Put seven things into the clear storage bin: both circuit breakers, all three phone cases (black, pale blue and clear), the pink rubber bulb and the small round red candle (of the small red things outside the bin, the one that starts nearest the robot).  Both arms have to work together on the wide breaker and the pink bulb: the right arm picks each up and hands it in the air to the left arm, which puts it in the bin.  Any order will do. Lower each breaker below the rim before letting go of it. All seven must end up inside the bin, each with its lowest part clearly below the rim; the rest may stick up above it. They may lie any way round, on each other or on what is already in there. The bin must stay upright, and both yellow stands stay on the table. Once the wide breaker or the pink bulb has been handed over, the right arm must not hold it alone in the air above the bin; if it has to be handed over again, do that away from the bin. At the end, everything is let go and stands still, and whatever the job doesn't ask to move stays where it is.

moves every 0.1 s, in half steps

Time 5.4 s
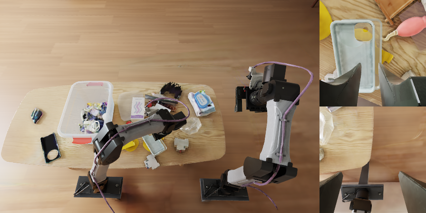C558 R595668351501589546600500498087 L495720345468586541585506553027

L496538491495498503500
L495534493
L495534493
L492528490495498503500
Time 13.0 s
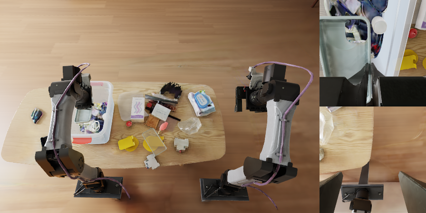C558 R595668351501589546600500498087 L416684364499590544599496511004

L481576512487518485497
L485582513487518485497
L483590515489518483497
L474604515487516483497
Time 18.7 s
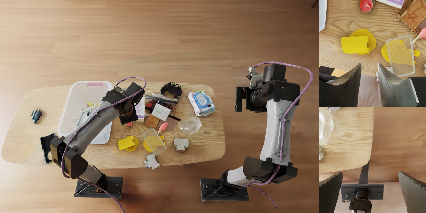C558 R595668351501589546600500498087 L465696351488592536595500531027

L544528505512478509500
L543528507514478509500
L549530508514478509500
L560540505514478509500
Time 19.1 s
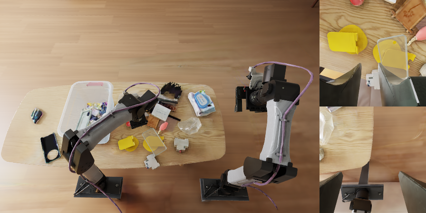C558 R595668351501589546600500498087 L473703349481592536593504537027

L547530508515480507500
L547526510517480506500
L551526511517480506500
L557530512517482506500
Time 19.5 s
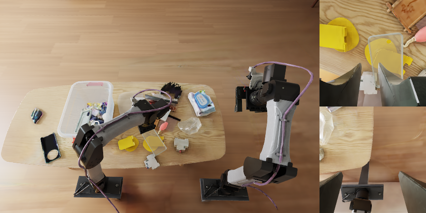C558 R595668351501589546600500498087 L481712347474590534590510543027

L558522514518482504500
L542496521521486498500
L538490524521488498500
L536488524519490498500
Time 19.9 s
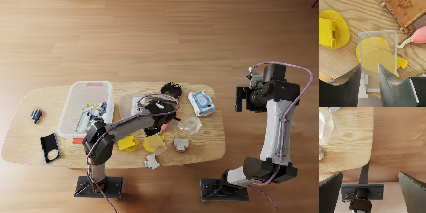C558 R595668351501589546600500498087 L486717346470589534587511549027

L539494520518492500500
L535496518516494499500
L531492517516494499500
L528488520516494499500
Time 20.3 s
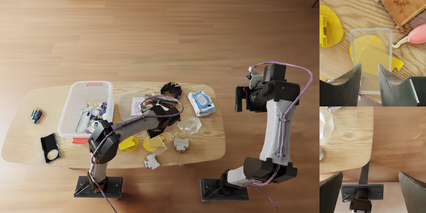C558 R595668351501589546600500498087 L489720346468588535585511551027

L528488520516496499500
L529488518515496499500
L527488516515496499500
L523484517515498499500
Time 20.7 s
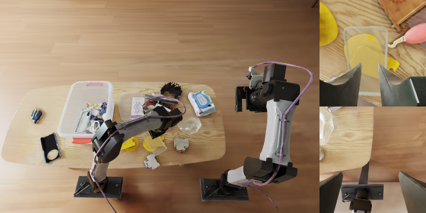C558 R595668351501589546600500498087 L491722346467588535584511553027

L519480518515498499500
L517476518515500499500
L515476517515500499500
L515478517512500501500
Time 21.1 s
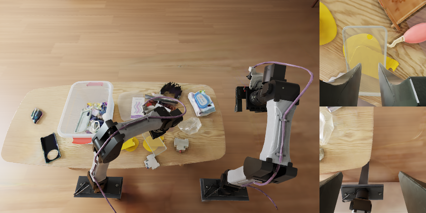C558 R595668351501589546600500498087 L492722346467587536584510553027

L515478517512500501500
L511482515510500500500
L504490509506500501500
L501496504
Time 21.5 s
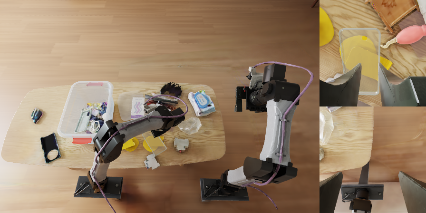C558 R595668351501589546600500498087 L493720348467586540584508554027

hold
hold
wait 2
L505514495
L512530492501500496500
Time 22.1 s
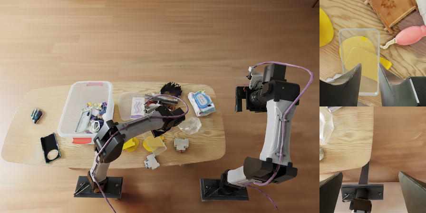C558 R595668351501589546600500498087 L494720349467585540584507554027

L512542492
L504548489
L495544487495500503500
L494540489495500503500
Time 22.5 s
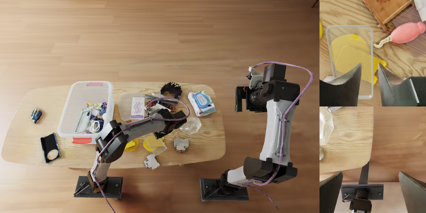C558 R595668351501589546600500498087 L497724348469586542584504553027

L494534489495500503500
L496534489495500503500
L494530489495500503500
L494530491495500503500
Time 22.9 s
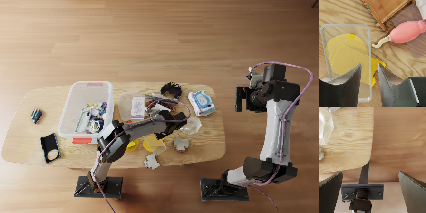C558 R595668351501589546600500498087 L498727348469586542585504553027

L493530492495500503500
L494530491495500503500
L492528490495500505500
L492524490495500503500
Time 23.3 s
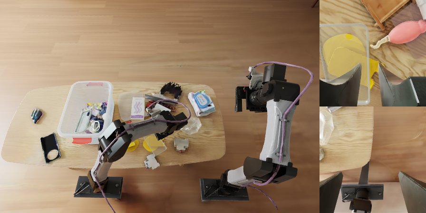C558 R595668351501589546600500498087 L498729349469586542585505553027

L492520490
L491516492
L490516490
L490516490
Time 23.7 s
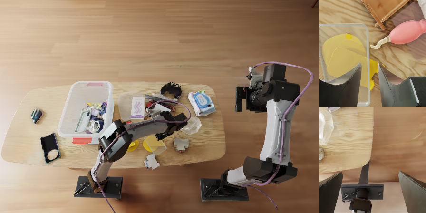C558 R595668351501589546600500498087 L498730348469586541585505553027

L491512492
L497506495
L501504496
L500502498
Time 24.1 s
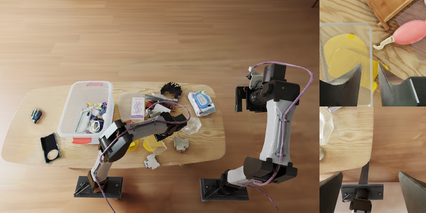C558 R595668351501589546600500498087 L497731348468586540584506553027

hold
hold
hold
hold
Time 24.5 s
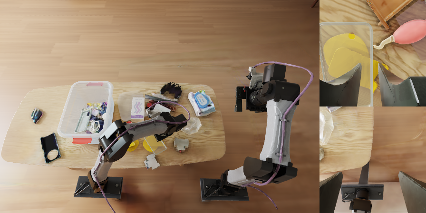C558 R595668351501589546600500498087 L497731347468586540584506553027

hold
hold
L500500500500500500474
L500500500500500500474
L500498500500500500489
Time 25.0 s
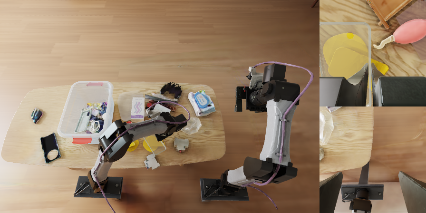C558 R595668351501589546600500498087 L497731347468586540584506553005

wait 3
L498494502
L496488501
L491470502
L489454504
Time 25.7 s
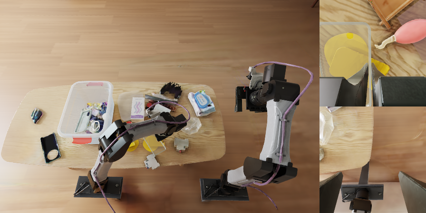C558 R595668351501589546600500498087 L496731347467586539584509553005

L487430505
L491406512506500493497
L502412519509500488497
L508430520509500486497
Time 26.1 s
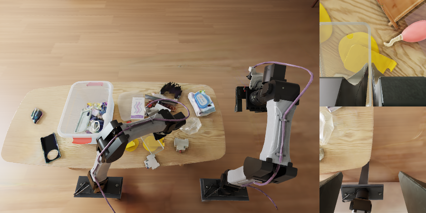C558 R595668351501589546600500498087 L494724346465586538584510553005

L507454516506502491497
L503464513506502493497
L505464515506502493497
L505466513506500493497
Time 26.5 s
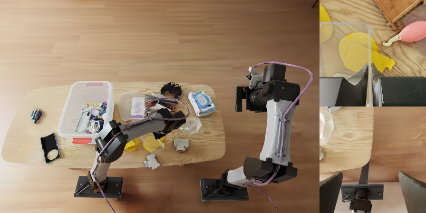C558 R595668351501589546600500498087 L494723346466586538584510553005

L505468513506500493497
L502476509505500495497
L501488504
L500496502
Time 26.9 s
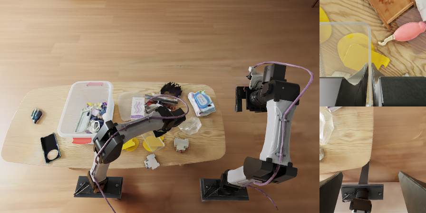C558 R595668351501589546600500498087 L495719348469586540584506553005

hold
hold
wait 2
L482478506500506500497
L467454511498512500497
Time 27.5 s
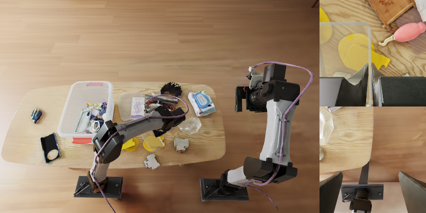C558 R595668351501589546600500498087 L494718348469586540585506552005

L443418517498520498497
L428398519498528498497
L420394520497532497497
L416402519494534501497
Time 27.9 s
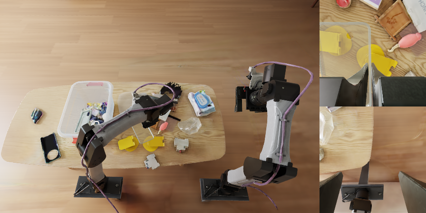C558 R595668351501589546600500498087 L481700353475586544589503545005

L414414519494534501497
L410420520492534500497
L417438515492530500497
L427452515494528499497
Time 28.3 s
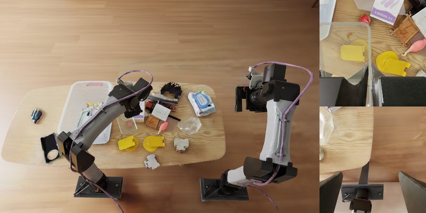C558 R595668351501589546600500498087 L465686357480587546593503535005

L436466511492526498497
L462480506492522498497
L459484508495520497497
L451486508495518495497
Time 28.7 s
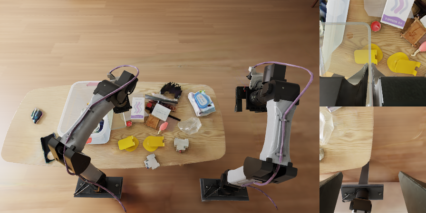C558 R595668351501589546600500498087 L454682360483588545596504529005

L434482513495516493497
L459488510497516493496
L461498512496518491497
L455502517496518489497
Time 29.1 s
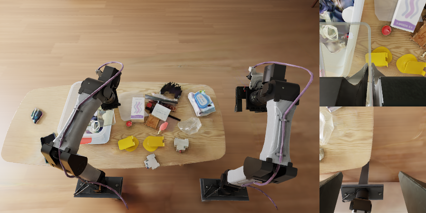C558 R595668351501589546600500498087 L443679362486588545596502527005

L437504519496518489497
L461506510496518489497
L463520509494520489497
L458530514493520484497
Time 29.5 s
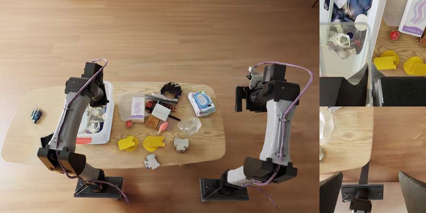C558 R595668351501589546600500498087 L431678365490589545597498524005

L442540514491520484497
L466540507491518486497
L475552511491522486497
L472564515490522481497
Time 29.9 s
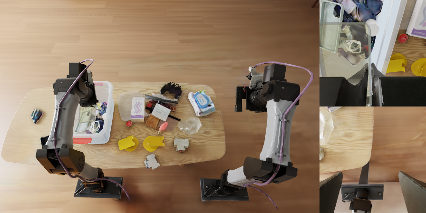C558 R595668351501589546600500498087 L421681366496589545598494521005

L455576517488522481497
L473568513487520483497
L481578514485522483497
L480584516488522481497
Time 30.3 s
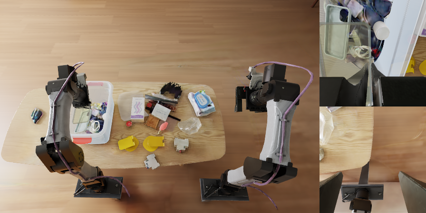C558 R595668351501589546600500498087 L412687368502590543598490516005

L468596518488520479497
L483584511488518481497
L492586509490518481497
L498584510492516482497
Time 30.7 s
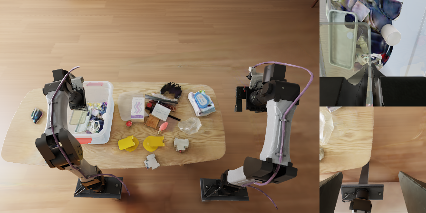C558 R595668351501589546600500498087 L406696370508591541598487511005

L495588505492514482497
L500586502489512483497
L506570501491510484497
L510562502493510486497
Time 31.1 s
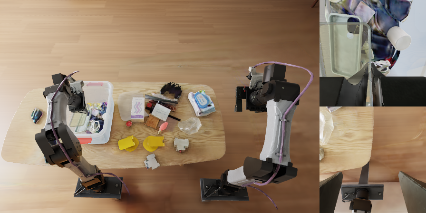C558 R595668351501589546600500498087 L403704371511591539598484508005

L512560501493508486497
L515560497493506486497
L515558497493504486497
L515554497493504486497
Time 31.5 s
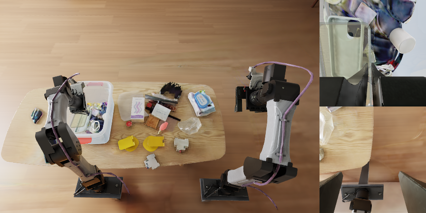C558 R595668351501589546600500498087 L402708371512591539598484507005

L515554497493504486497
L515556495493504486497
L515552495493504486497
L517546496492504488497
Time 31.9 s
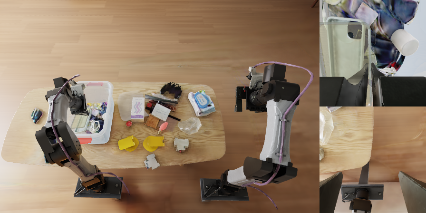C558 R595668351501589546600500498087 L402710371513591539598483507005

L517540496492504488497
L517538496492504488519
L517538496492504488519
L517538496492504488515
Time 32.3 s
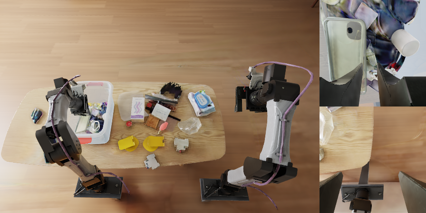C558 R595668351501589546600500498087 L402712371514592538598482506023

L515532495494504489500
L511516498497502493500
L506504501
hold
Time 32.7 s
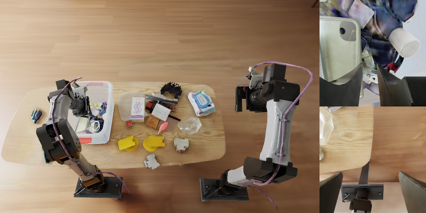C558 R595668351501589546600500498087 L404715371518592536597478506023

hold
hold
hold
L493472496
L487444495500498500500
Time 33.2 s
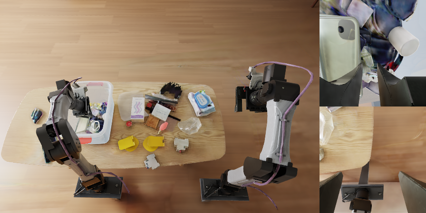C558 R595668351501589546600500498087 L404715370519592535597478506023

L469400491507492504506
L452368496516488510506
L438358483520484512500
L432352475523482517500
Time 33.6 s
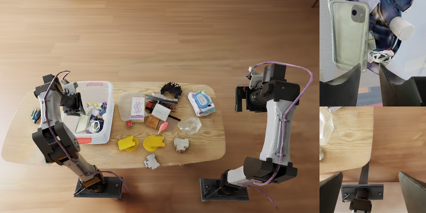C558 R595668351501589546600500498087 L398700366517592534596477514029

L413364467524478523500
L398378462523476527500
L396416459515478526500
L402444461510482522500
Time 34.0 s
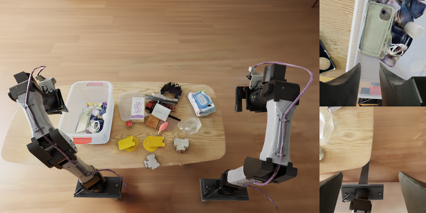C558 R595668351501589546600500498087 L382686360504590544595483525029

L412464463506486522500
L438472475504492517500
L439490477503494515500
L433504478503494513500
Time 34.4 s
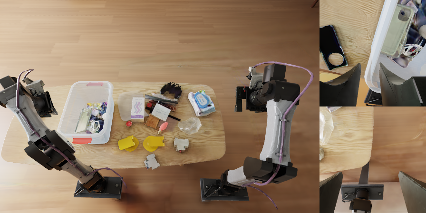C558 R595668351501589546600500498087 L371684356496589546594489531029

L420518471502492511500
L446522474499494506500
L458540475
L462550476498498502500
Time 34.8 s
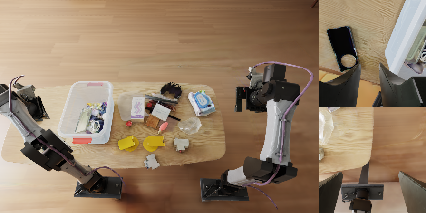C558 R595668351501589546600500498087 L361689352491588546593492535029

L456560468
L469542475498498500500
L480548477498498500500
L486560481500496502500
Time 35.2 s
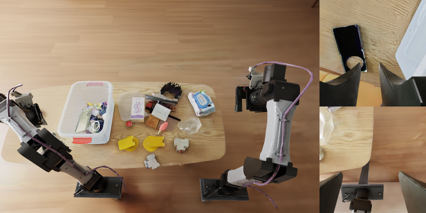C558 R595668351501589546600500498087 L355699349489589545592492537029

L487572473500494502500
L493544474
L498536479501492506500
L497536485504492511500
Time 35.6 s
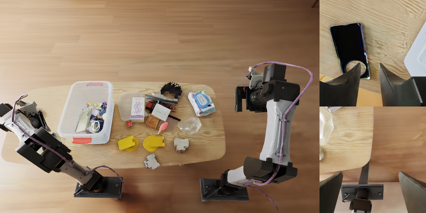C558 R595668351501589546600500498087 L354712346489589545591492540029

L502542480500488508500
L502534480498486508500
L497522483500486510500
L497512487500486510500
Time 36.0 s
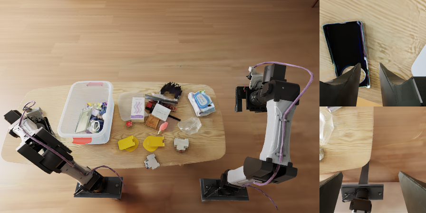C558 R595668351501589546600500498087 L354723344486589544590494542029

L496504489500486510500
L496498491500486508500
L497494493500488508500
L497492495502490509500
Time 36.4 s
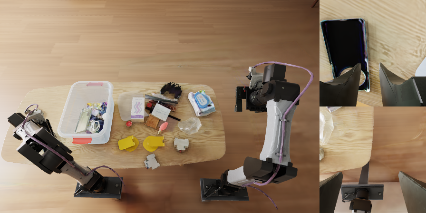C558 R595668351501589546600500498087 L354727343483589543589495546029

L497492495502490509500
L497492495502490509500
L497490497500490508500
L497484497500492508500
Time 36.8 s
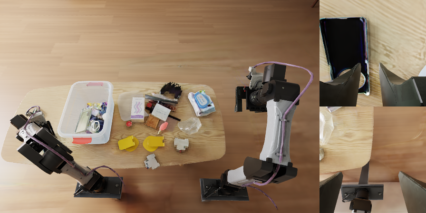C558 R595668351501589546600500498087 L354729342481589542588496548029

L495478497500494508500
L496476499503494507500
L496476501503494507500
L496476501503496507500
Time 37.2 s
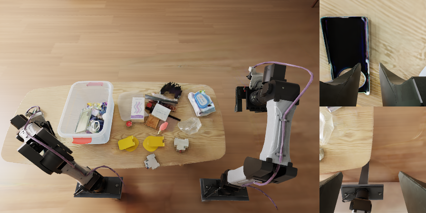C558 R595668351501589546600500498087 L354729342479588542587497550029

L496480501503496507500
L498488502
L500496500
hold
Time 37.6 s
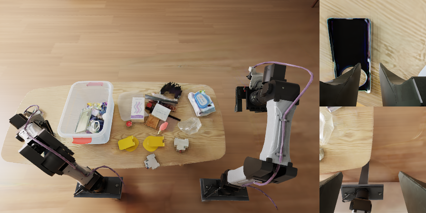C558 R595668351501589546600500498087 L353727342476587542586499551029

hold
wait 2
L500516502
L497532503500504500500
L500530500
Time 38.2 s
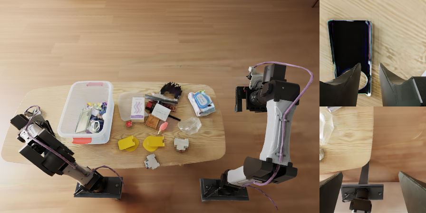C558 R595668351501589546600500498087 L353728343474586543586500551029

L502538498497504495500
L504544499497504495500
L504548499495504495500
L507548497493504492500
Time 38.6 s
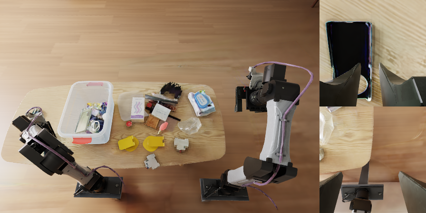C558 R595668351501589546600500498087 L353731343474586544586500551029

L505544497495504493500
L503542497495502495500
L505536497495502493500
L505536497495502493500
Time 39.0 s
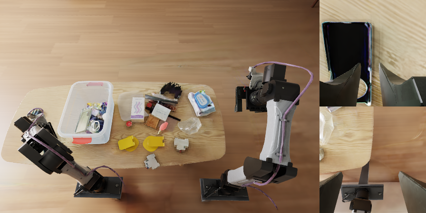C558 R595668351501589546600500498087 L352733343474586544586500551029

L502538498495504493500
L502538498495504493500
L502536498495502493500
L504530499495502495500
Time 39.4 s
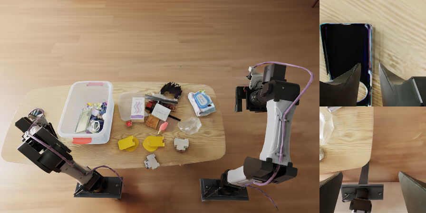C558 R595668351501589546600500498087 L352735343474586544586500551029

L505526497495504495500
L505526495495502495500
L505526495495502495500
L505526495495502495500
